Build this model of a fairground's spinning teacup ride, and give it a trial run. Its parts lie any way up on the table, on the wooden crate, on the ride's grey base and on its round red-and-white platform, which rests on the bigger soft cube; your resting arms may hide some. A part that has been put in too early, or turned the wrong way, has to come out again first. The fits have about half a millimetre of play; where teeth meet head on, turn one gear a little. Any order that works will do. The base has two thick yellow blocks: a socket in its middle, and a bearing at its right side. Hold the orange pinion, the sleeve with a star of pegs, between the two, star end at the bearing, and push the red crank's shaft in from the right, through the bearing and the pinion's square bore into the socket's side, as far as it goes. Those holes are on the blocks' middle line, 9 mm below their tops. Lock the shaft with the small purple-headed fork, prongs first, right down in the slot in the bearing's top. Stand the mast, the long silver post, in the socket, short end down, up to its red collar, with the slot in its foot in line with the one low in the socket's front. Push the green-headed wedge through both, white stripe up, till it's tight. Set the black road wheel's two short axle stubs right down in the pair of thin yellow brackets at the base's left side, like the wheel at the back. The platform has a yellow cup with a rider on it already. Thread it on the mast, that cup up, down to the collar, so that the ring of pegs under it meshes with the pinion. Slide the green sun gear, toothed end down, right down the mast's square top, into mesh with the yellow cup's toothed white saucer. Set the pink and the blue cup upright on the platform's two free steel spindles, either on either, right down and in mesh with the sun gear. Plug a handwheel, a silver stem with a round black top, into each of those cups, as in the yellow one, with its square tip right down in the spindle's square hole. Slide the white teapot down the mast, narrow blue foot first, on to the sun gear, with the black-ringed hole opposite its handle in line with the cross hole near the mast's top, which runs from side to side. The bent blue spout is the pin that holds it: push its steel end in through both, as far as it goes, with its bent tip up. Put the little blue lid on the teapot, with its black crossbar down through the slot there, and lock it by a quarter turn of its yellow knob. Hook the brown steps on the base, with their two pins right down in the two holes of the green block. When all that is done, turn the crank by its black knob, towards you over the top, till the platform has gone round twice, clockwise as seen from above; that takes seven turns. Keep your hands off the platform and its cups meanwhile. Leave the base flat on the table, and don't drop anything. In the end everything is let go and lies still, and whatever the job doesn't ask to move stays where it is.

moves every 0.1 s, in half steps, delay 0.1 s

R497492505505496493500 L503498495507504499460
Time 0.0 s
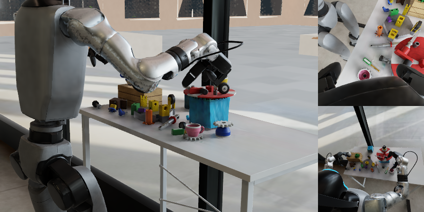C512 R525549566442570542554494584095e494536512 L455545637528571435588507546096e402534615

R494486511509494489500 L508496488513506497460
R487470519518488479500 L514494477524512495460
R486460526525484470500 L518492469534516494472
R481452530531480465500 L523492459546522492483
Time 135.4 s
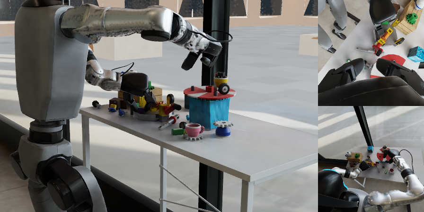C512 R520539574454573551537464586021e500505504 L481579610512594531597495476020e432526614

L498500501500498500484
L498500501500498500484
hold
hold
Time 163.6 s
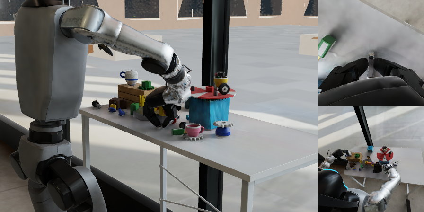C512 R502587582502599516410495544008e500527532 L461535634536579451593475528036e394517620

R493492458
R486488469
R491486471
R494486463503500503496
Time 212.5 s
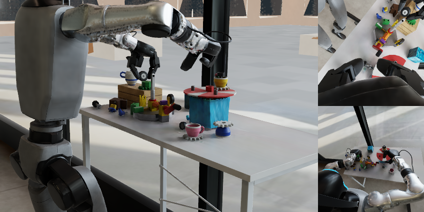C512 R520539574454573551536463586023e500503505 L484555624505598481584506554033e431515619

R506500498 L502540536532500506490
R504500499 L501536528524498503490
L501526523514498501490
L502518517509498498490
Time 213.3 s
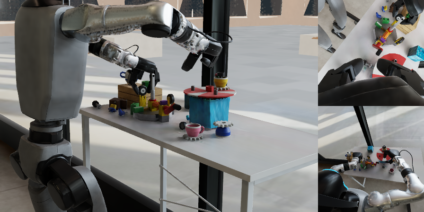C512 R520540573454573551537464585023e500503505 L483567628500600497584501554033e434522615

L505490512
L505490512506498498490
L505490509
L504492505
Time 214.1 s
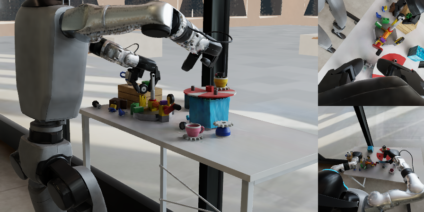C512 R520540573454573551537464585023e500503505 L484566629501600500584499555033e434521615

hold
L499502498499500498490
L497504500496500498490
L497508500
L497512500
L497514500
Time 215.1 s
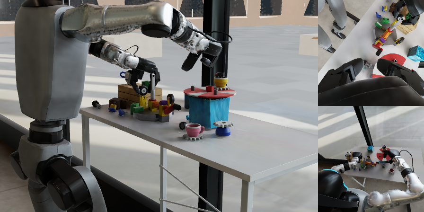C512 R520539573454573551537463585023e500503505 L484568629503600498584499555033e434523615

L499518498
L499514498
L499514498
L497514500
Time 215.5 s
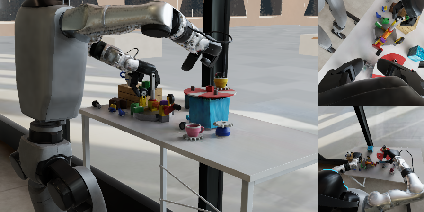C512 R520539573454573551537463585023e500503505 L484570629503600498583499555033e434524614

L497514497
L497514497
L496518498
L497520500
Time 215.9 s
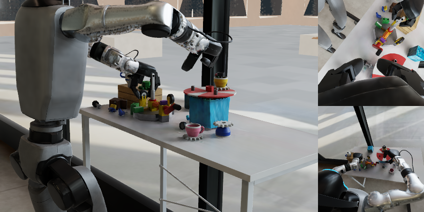C512 R520539573454573551537463585023e500503505 L484572629503600498583499555033e435525613

L499516498
L500500500500500500490
L500500500
hold
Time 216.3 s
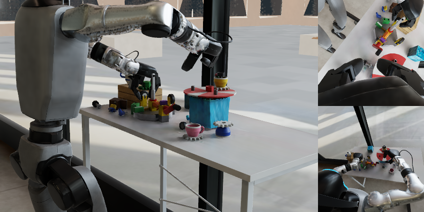C512 R520539573454573551537463585023e500503505 L485572630503600499583498555033e435526613

hold
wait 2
L500504500
L500506500
L500500500
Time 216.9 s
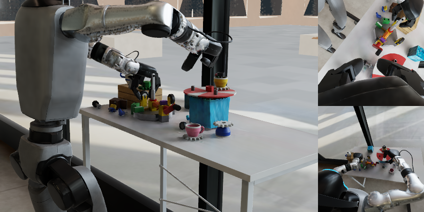C512 R520539573454573551537463585023e500503505 L485573630503600498583498556033e435525613

hold
hold
hold
L497502500
L494506500
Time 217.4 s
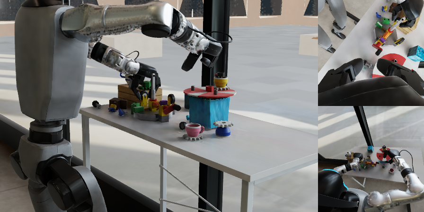C512 R520539573454573551537463585023e500503505 L485573630503600498583499556033e435526613

L494508500
L494512500
L496510498
L496508498
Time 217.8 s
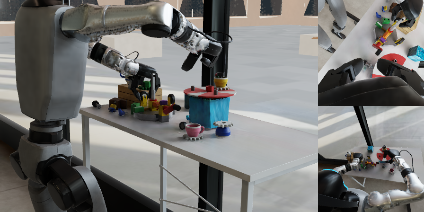C512 R520539573454573551537463585023e500503505 L484573630503600499583498555033e435526613

L497506497
L496506498
L497506500
L497506500
L497506500
L497504497
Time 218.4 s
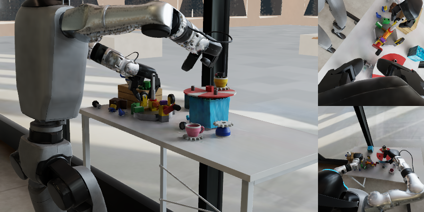C512 R520539573454573551537463585023e500503505 L484573629504600499583498555033e435526612

L497504497
L500500500
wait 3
L500500497500500500523
L502500499500500500523
L500500500500500500519
L501498502502500499512
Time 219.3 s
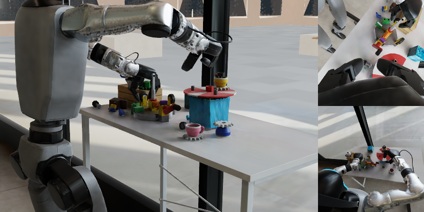C512 R520539573454573551537463585023e500503505 L484574629503600498583499556039e435526612

L501498502502502499509
L501498502502500499507
L500498500502500499506
L502500499502500499505
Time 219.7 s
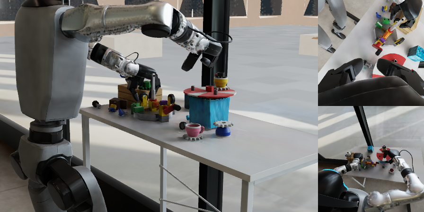C512 R520539573454573551537463585023e500503505 L484574630503600499583498556044e435526612

L500500500500500500505
L498500501500500500505
L498500501500500500505
L500500500500500500505
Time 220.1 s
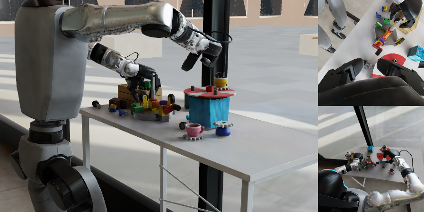C512 R520539573454573551537463585023e500503505 L484574629503600499583498556045e435526612

hold
hold
R504504507498498494521 L500486500
R510508515492496488521 L500472500
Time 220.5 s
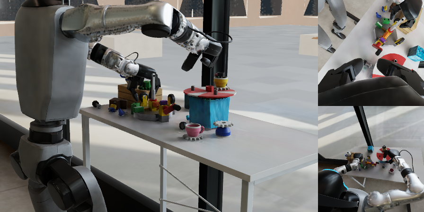C512 R520540574454573551537463585026e500503506 L484573630503600499583498556045e434525613

R521514524487492479518 L499458498499502498500
R529520530482492473512 L497450497
R537526539475490466509 L486446499492508491500
R545530546472488458507 L477444498486514483500
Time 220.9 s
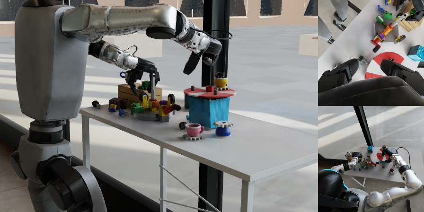C512 R522542579460581544528465590038e502505511 L483567630504600498584498555045e431522616

R549532547469488455506 L460426497472524471500
R552532545470488454505 L451412487461534462500
R549528537473490460500 L450400483459538456500
R546526534476492463500 L459398477460540455500
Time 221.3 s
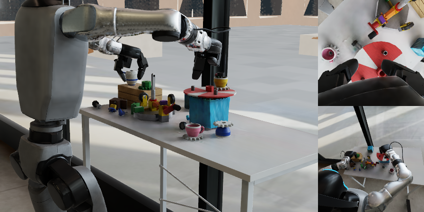C512 R529549590480595525509477597040e505508525 L470554634519596480589492546045e413514623

R539520527479494467500 L470404478463536458500
R534514521483494472500 L471412485467532462500
R530508513486496478500 L475424487471528467500
R523504511490496482500 L473430497475522469500
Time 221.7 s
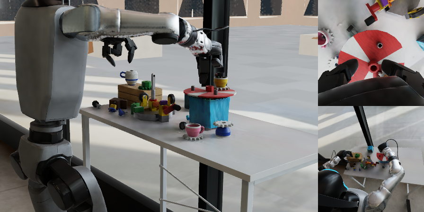C512 R533553594493599515502485599040e504510534 L464543633530587460593483532045e399509622

R517500504494500490500 L486450496483514478500
R513498499496500493500 L496468498491506487500
R509496498 L502484499496500493500
R506496500 L501490502
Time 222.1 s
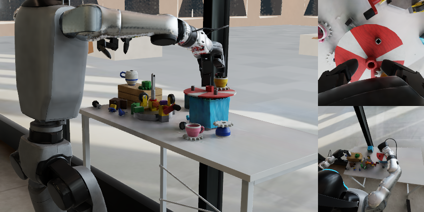C512 R535554595497599512500488599040e503511537 L461537633534580451593476527045e395506621

R504494499 L501490502
R504494499 L501490502
R504496499 L501494502
L501496502
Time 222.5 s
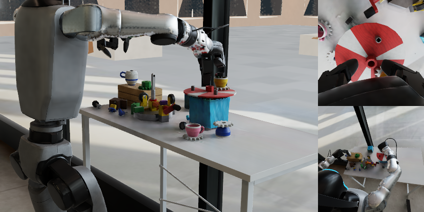C512 R536554595498599512500488599040e503510538 L461536633536579450593475527045e395506621

hold
hold
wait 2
R503508500
R504516502498500501500
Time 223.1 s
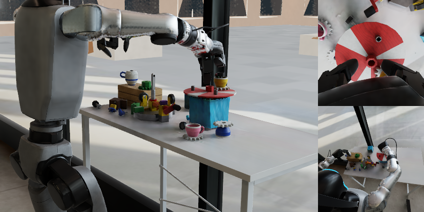C512 R536553595499599511500489599040e503511538 L461536633536579450593475528045e395506621

R507522502
R507526499496502501500
R507520496
R506518495496502501500
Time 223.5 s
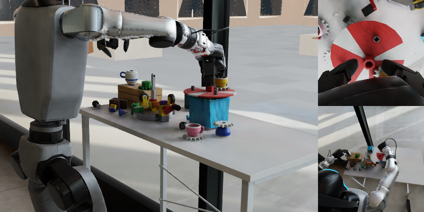C512 R537556597499599511500489599040e502512541 L461536633536579450593475528045e395506621

R506520495
R505522496496500501500
R506520495
R508520493496500501500
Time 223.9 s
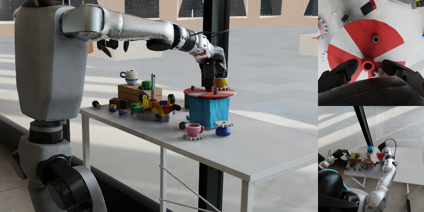C512 R537558597499599510499490600040e500515544 L461536633536579450593475528045e395506621

R506516492e484516522
R508510491
R508506491496502501460
R503508495496500501460
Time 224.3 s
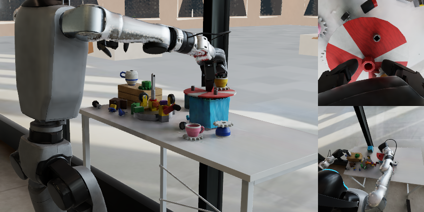C512 R538559597499600509500491600037e498517548 L461536633536579450593475528045e395506621

R502508496496500501469
R502508496497500503481
R502506496497500503481
R500506497497500503481
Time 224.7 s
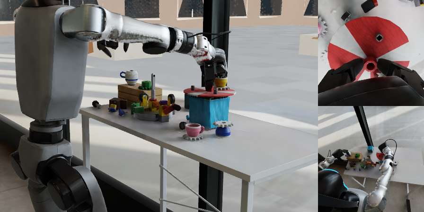C512 R538559597499600509500491600023e498517548 L461536633536579450593475528045e395506621

R500506497
R500506497
R502506499
R502506499
R502504499
R502504499
R502504499
R502504499
R499492498
R500480500
R497482497500500500490
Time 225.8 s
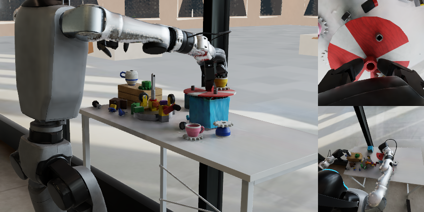C512 R538559596499600508500492600023e498517547 L461536633536579450593475528045e395506621

R495468504e527466452
R494454505507500496490e532456445
R475442520510494496490
R453436546513488497490
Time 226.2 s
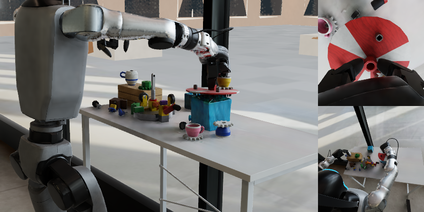C512 R539557592498600504502496600023e502512541 L461536633536579450593475528045e395506621

R428428560511484498490
R409420569511480498490
R391424576513476499490
R387430578514476498490
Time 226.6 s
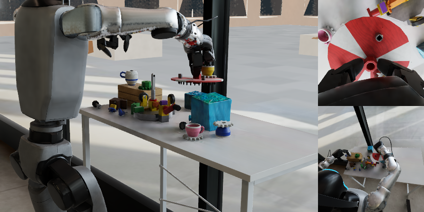C512 R526549600498600503492496600023e503506539 L461536633536579450593475528045e395506621

R394438574514478498490
R397446571514478498490
R409456566516480500490e485498534
R415460561516482500490e485502534
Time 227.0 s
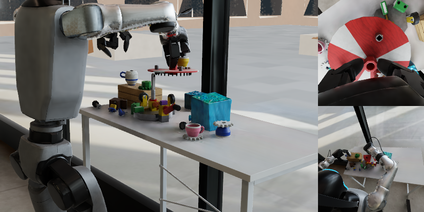C512 R508545609496600503480496598023e501503544 L461536633536579450593475528045e395506621

R430462556517484498490
R437468550516486497490
R458482540516490497490
R472492532516494497490
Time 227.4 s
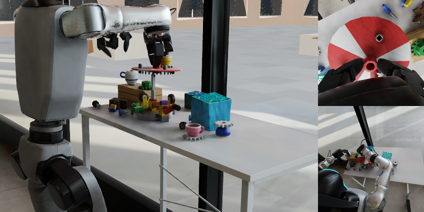C512 R496545616494600504472495596023e498505549 L461536633536579450593475528045e395506621

R489494523516496497490
R493498517511498498490
R495496512507496499490
R495494510506498500490
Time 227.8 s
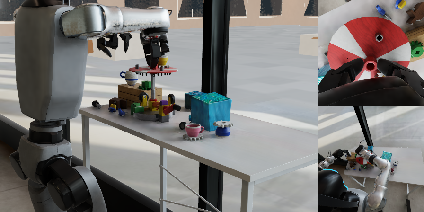C512 R494546619496600508471491595023e497506551 L461536633536579450593475528045e395506621

R494494505
R494494505
R492494507
R492494507
R494494505
R494494505
R492490507
R494486505
R494490505
R492494507506498500490
R494492508506498500490
R492492507506498500490
R492494507506496500490
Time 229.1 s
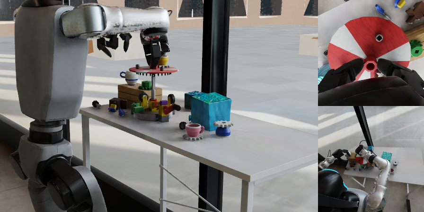C512 R494546619496599509471490595023e497506551 L461536633536579450593475528045e395506621

R492492507506496500490
R492492507
R492492507
R494492505
R492492507
R492492507
R492492507
R492486507
R492478507
R492478509
R489478515
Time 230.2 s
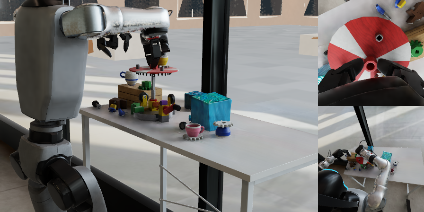C512 R494546619496600508471491595023e497506551 L461536633536579450593475528045e395506621

R490478516507498499490
R491478514508498501490
R492478512508498501490
R492478512508498501490
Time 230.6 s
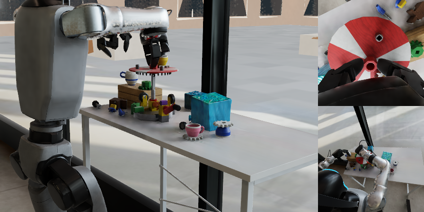C512 R494546619496600507471492595023e497506551 L461536633536579450593475528045e395506621

R492478512508498501490
R492478512508496501490
R494478511508496501490
R495482510508498501490
R498486507506500500490
R501492504
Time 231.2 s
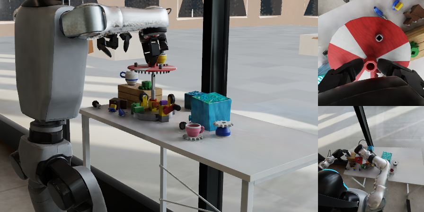C512 R493544620495599509470490595023e497506552 L461536633536579450593475528045e395506621

R500496503
hold
hold
hold
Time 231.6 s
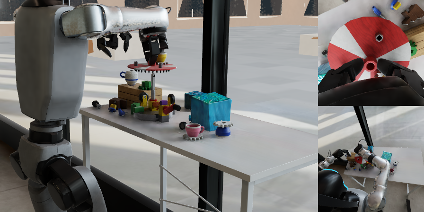C512 R493543621495599511470489595023e497506552 L461536633536579450593475528045e395506621

hold
R503504497
R506510498502500499490
R506512498
R505512496
R505510496
R503510495
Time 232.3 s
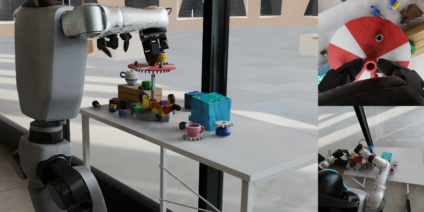C512 R493543621495599512470487594023e497506552 L461536633536579450593475528045e395506621

R503510495
R503510495
R505508496
R503504497
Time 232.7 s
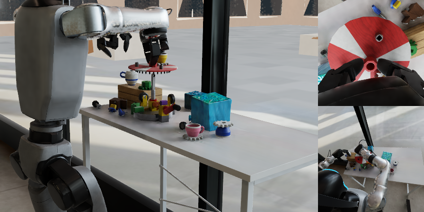C512 R494544620495599511470488595023e497506551 L461536633536579450593475528045e395506621

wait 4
R499502498
R499504498
R499506498
R500506500
